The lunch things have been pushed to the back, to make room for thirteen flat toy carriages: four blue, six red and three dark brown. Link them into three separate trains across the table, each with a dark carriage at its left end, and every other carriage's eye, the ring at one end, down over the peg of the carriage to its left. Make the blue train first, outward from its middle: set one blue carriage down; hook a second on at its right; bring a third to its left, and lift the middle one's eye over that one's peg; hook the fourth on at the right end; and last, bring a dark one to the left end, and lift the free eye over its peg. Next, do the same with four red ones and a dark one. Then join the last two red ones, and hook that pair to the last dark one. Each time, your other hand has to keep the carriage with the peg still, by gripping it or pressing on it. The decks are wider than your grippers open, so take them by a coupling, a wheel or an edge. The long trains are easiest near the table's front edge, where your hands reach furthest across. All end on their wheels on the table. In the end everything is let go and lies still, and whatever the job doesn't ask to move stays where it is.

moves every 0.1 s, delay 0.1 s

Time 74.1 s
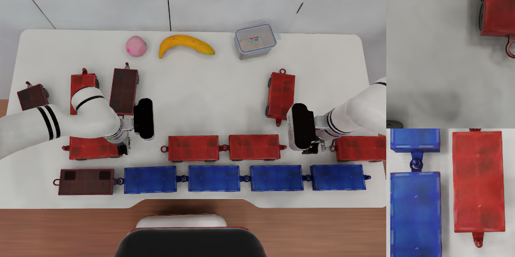C574 R579689294500600500498500600035e606588253 L456707295500600501508501400021e417599270

L499486500
L500471504500497500490
L500461506500494500490
L500466517501482500490
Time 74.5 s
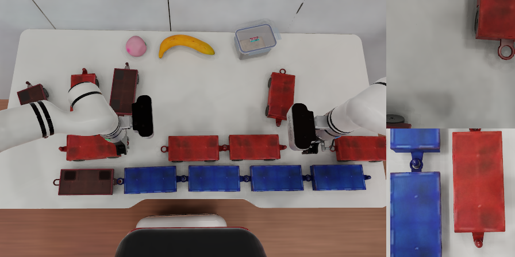C574 R579689294500600500498500600035e606588253 L456698296500600500512500401021e416595271

L498476524500471500490
L496484528500463500490
L494489529500458500490
L490493525500457500490
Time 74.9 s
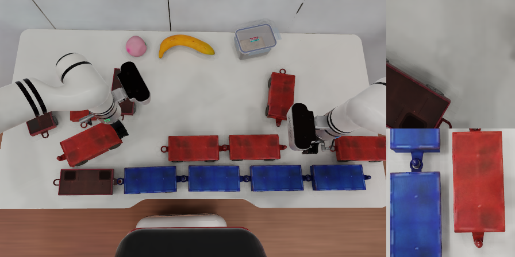C574 R579689294500600500498500600035e606588253 L454691307500600500561500421021e417591273

L487495522500457500490
L482497516500457500490e500506499
L480498513500456500490e496507497
L476500505499456500490
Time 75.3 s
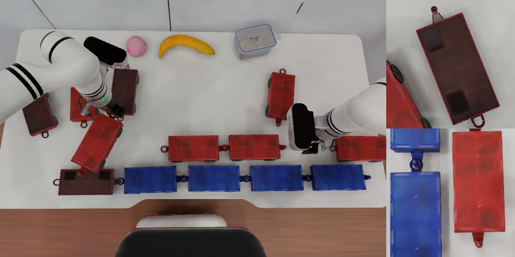C574 R579689294500600500498500600035e606588253 L447689314500600500597500474021e417591273

L475500501500457500490
L474499495500457500490
L473499492500457500490
L475499486500456500490
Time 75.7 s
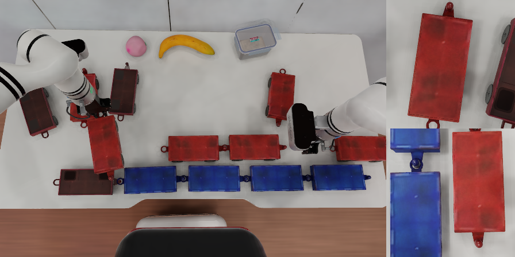C574 R579689294500600500498500600035e606588253 L437690312500600500592500538021e410592269

L477500482500456500490
L481501476500457500490
L484502473501457501490
L490503470500458500490e476509477
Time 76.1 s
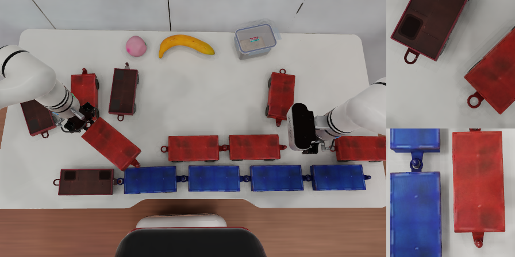C574 R579689294500600500498500600035e606588253 L430690302500600499549501587021e401593263

L494504468500459500490e479512477
L498512472500467500490
L502518479500477500490
L506525490500488500490
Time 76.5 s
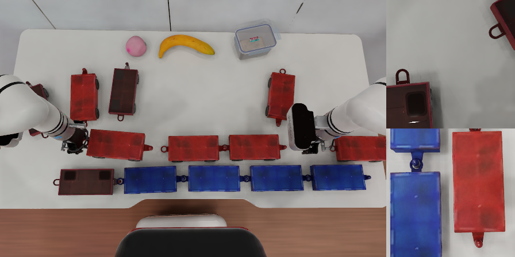C574 R579689294500600500498500600035e606588253 L429695292500600500501500600021e396597257

L509530495
L508527500
L506522499
L504513500
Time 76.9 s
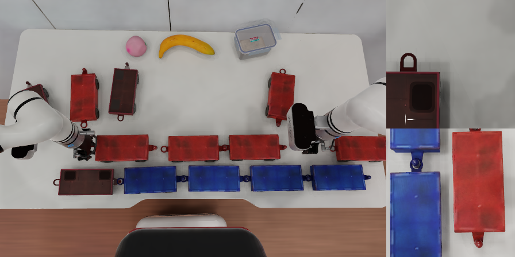C574 R579689294500600500498500600035e606588253 L432705291500600499498501600021e398603256

L503507500
L502502501
hold
hold
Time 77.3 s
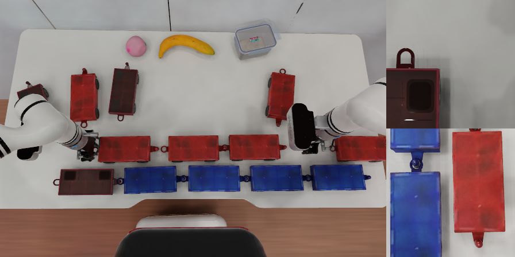C574 R579689294500600500498500600035e605588254 L432707291500600499498501600021e399605256

hold
R488500499500500501500
R477499499
R452498498501498503500
R436498498502498504500
R426498497503497505500
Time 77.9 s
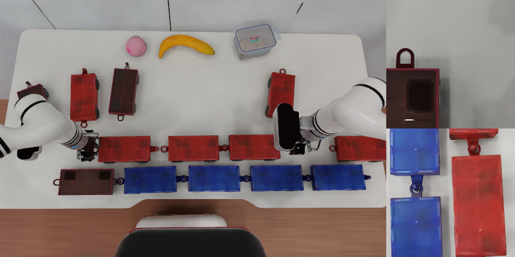C574 R563688293497600501500499600035e601591258 L432707291500600499498501600021e399605256

R426498497503497505500
R424498497502497505500e465524522
R424498497502497505500e459526522
R423500495502498505500
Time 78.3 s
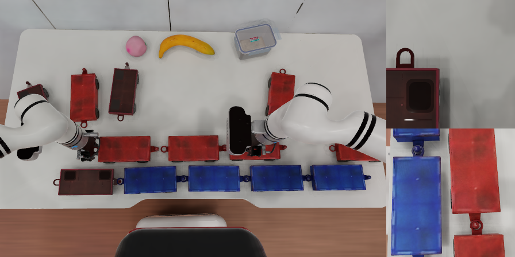C574 R534688292491599505499495600035e588598266 L432707291500600499498501600021e399605256

R423500495502498505500
R425500496502497505500
R427499495502497504500
R444499496502498503500
